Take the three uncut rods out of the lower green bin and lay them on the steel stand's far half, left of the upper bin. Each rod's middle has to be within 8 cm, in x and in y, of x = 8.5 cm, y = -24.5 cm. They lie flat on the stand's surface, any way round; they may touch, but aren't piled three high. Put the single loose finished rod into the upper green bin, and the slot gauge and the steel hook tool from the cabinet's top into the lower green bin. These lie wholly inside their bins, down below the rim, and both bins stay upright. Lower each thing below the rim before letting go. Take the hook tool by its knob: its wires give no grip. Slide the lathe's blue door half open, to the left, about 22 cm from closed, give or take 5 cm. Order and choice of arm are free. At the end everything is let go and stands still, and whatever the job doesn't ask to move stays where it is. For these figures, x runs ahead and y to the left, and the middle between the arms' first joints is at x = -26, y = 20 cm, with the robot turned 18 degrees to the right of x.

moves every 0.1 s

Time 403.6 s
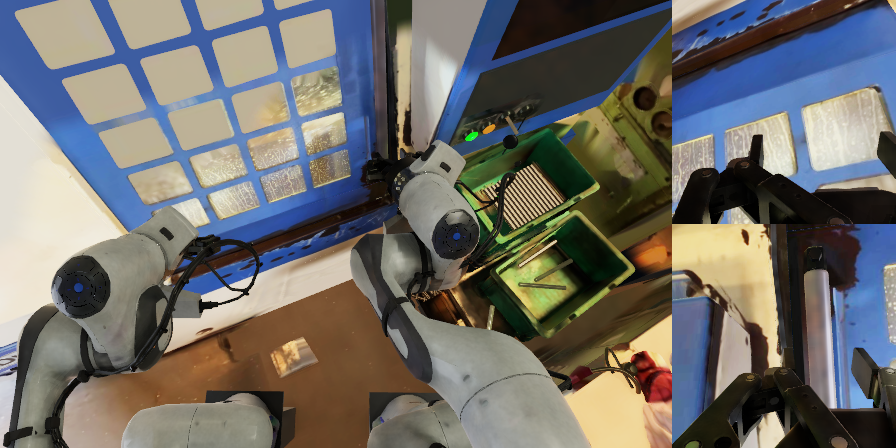C568 R529683365485563576402500481048e555619208 L429686319500587549400499501088e441644168

R486501535506498501500
R493500525504499501492
R496497517503499501492
R498496511502499501485
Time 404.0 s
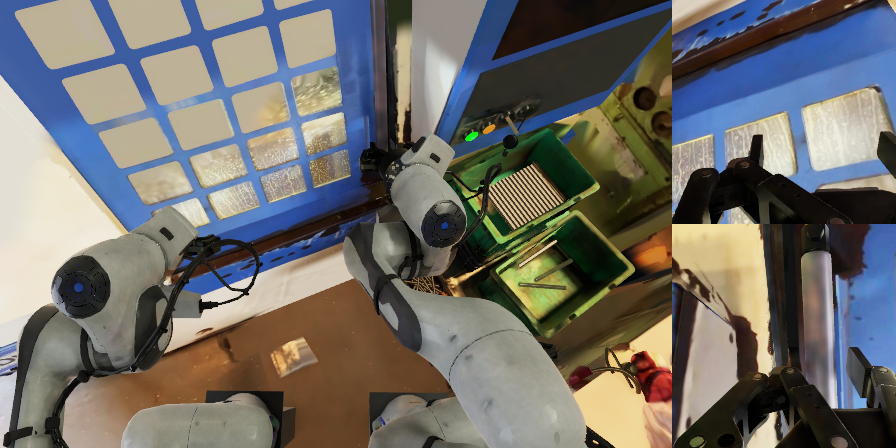C568 R525685373484560578402500480041e554617219 L429686319500587549400499501088e441644168

R498495508502499501492
R498495506502499501487
R498495506502500500494
R498495505502500500489
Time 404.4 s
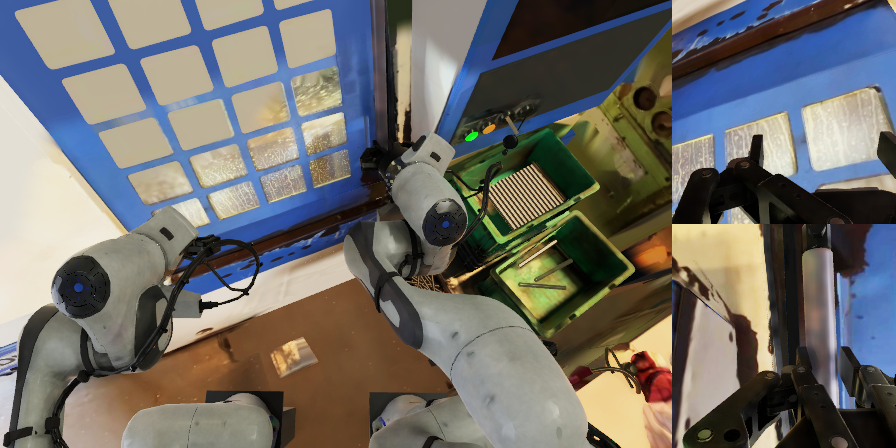C568 R525685374484560578402500479027e554617220 L429686319500587549400499501088e441644168

R498494504502500500494
R498493503501500500473
R498493501501500500477
R498493501501500500477
